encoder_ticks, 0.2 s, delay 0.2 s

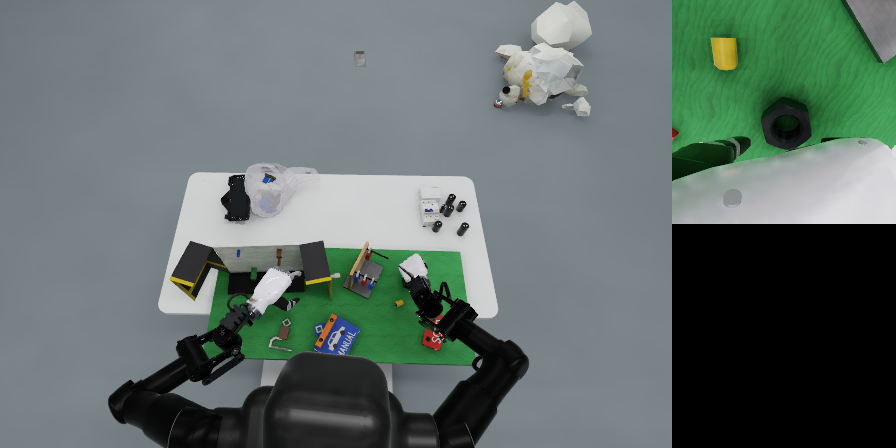R joints 58 -40 2 81 -114 19 -23, 474 -274 81, 0 0 -100, 91 43 0, 59, tips -57 103 188, -61 181 203, -63 120 151, -83 124 141, -103 129 132. L joints -17 38 -42 -114 112 7 19, 374 92 234, 11 -77 -63, 87 -24 44, 59, tips 35 102 188, 37 193 197, 43 126 147, 64 131 139, 85 135 132. Camera 34 -18 1286, 47 1 -88, 4 -100 1
2706,1588,2072,2967,754,2265,1786,59,-57,103,188,-61,181,203,-63,120,151,-83,124,141,-103,129,132,1851,2486,1575,751,3327,2132,2259,59,35,102,188,37,193,197,43,126,147,64,131,139,85,135,132

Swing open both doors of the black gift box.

2706,1588,2072,2967,754,2265,1786,59,-57,103,188,-61,180,203,-63,120,151,-83,124,141,-103,129,132,1849,2494,1567,740,3317,2125,2261,64,35,102,188,37,193,197,43,126,146,64,131,139,85,135,132
